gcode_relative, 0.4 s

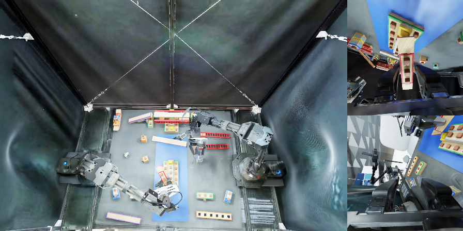R 17 -142 217, -92 -1 -38, 36 33 -87, 46. L -71 33 110, 66 -1 -75, -30 91 -28, 31. Camera -248 -11 1233, 45 0 -89, 1 -100 1

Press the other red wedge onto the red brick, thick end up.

T1 G91 G1 X0.4 Y-1.0 Z1.7 A0.6 B-0.1 C0.1 S45.9
T2 G91 G1 X-65.0 Y22.4 Z-24.6 A4.5 B21.1 C-11.2 S0.0
